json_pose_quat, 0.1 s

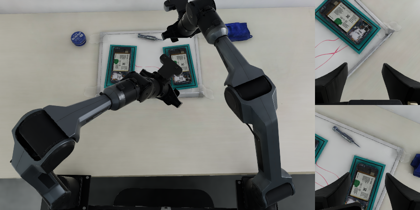R 520 -71 127, 33 14 -93, 40 -92 0, 60. L 319 -24 104, 34 -33 -88, -70 -71 0, 59. Camera -2 1 847, 33 1 -94, 1 -100 -1
{"right": {"position": [0.520, -0.071, 0.127], "rotation": [0.038, -0.962, -0.202, -0.180], "gripper": 0.060}, "left": {"position": [0.319, -0.024, 0.104], "rotation": [0.093, 0.897, -0.369, 0.225], "gripper": 0.059}}

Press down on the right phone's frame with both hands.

{"done": true}
